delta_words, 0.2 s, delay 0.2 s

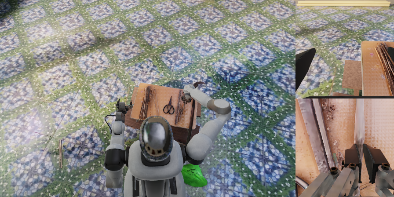R 329 1452 760, 6 99 12, 93 -1 -37, 11. L -218 1270 705, 10 25 96, 99 1 -11, 98. Camera 1479, -2 87 49, 100 2 0

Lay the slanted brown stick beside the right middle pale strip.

R left 65 up 17 away 11 tipaway 3 ccw 7 close 11
